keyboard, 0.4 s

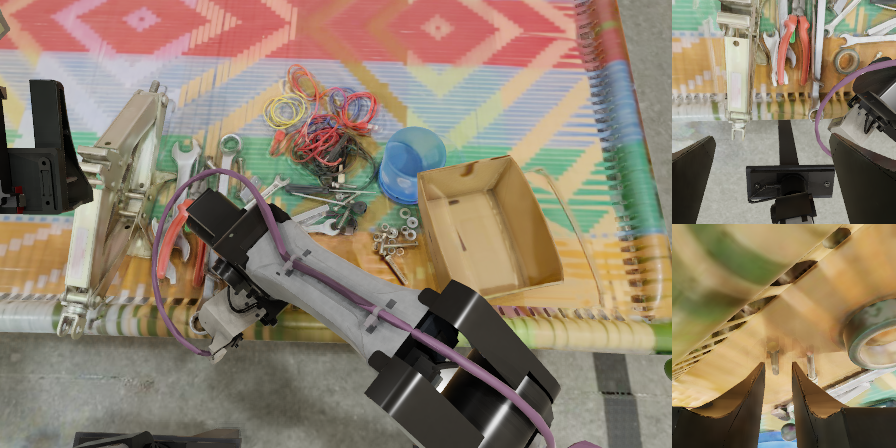R -56 681 164, -1 100 1, -71 -1 70, 19. L -276 389 176, 3 88 48, 100 -2 -2, 87. Camera 703, 0 94 34, 100 0 0

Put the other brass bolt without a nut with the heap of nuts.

R> d1 f6 s1 k1 l1
